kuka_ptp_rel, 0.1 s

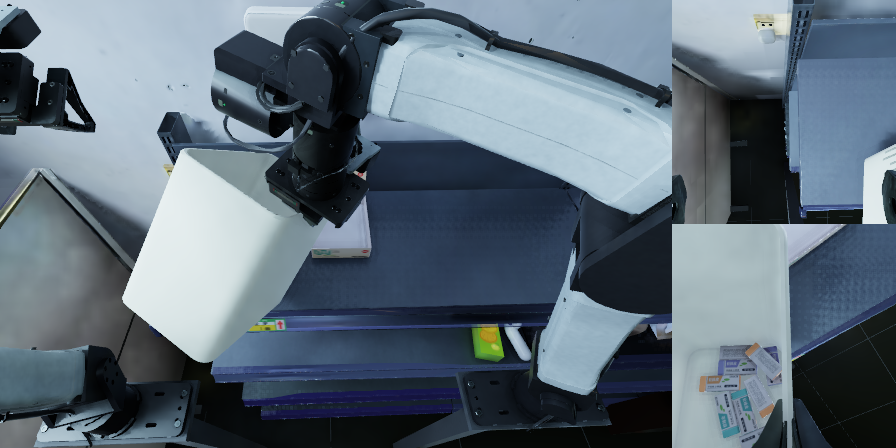R joints 63 107 114 -86 7 97, 192 19 222, 18 11 -98, -56 -81 -19, 4. L joints 13 77 98 -84 7 11, 277 352 312, 48 -2 -88, -1 -100 2, 98. Camera -83 2 564, 61 -3 -79, -3 -100 1

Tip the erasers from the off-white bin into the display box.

R: PTP_REL {A1 -0.99, A2 -0.51, A3 -1.20, A4 -0.31, A5 -2.78, A6 1.95}
R: GRIP(0.0)
